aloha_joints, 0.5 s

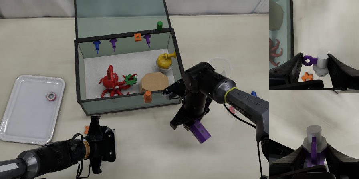R joints 28 100 -60 2 69 -7, 216 -167 106, -25 -8 -96, 57 -82 -8, 37. L joints -48 81 -17 32 -7 14, 169 88 86, 34 -47 -81, -92 -1 -39, 50. Camera 3 4 852, 40 1 -92, -2 -100 -1
[-0.834, 1.416, -0.293, 0.558, -0.115, 0.244, 0.50, 0.494, 1.749, -1.046, 0.036, 1.204, -0.122, 0.37]

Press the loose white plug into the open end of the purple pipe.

[-0.867, 1.482, -0.319, 0.817, -0.301, 0.364, 0.09, 0.352, 1.730, -0.982, 0.256, 1.165, -0.001, 0.00]
